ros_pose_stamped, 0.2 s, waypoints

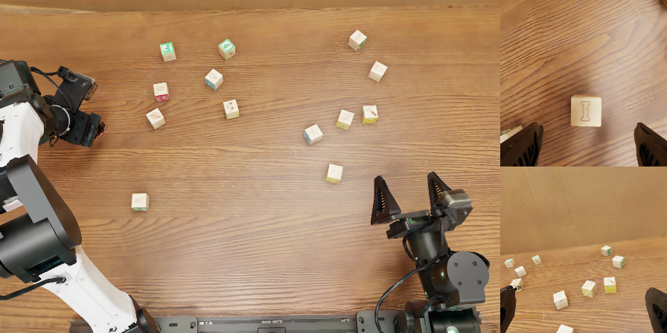R 246 -223 202, 99 16 -5, 14 -97 -21, 98. L 434 392 71, 41 -16 -90, -41 -91 -3, 66. Camera 38 53 907, 32 -1 -95, -2 -100 0
right_pose: {position: {x: 0.2461, y: -0.2225, z: 0.2016}, orientation: {x: -0.723, y: 0.021, z: -0.679, w: 0.127}}
right_gripper: {position: 0.0980}
left_pose: {position: {x: 0.4342, y: 0.3922, z: 0.0710}, orientation: {x: 0.952, y: -0.209, z: 0.222, w: 0.033}}
left_gripper: {position: 0.0660}

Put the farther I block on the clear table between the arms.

right_pose: {position: {x: 0.2461, y: -0.2225, z: 0.2018}, orientation: {x: -0.723, y: 0.021, z: -0.679, w: 0.127}}
left_pose: {position: {x: 0.4415, y: 0.3926, z: 0.0457}, orientation: {x: 0.952, y: -0.207, z: 0.225, w: 0.029}}
left_gripper: {position: 0.0662}
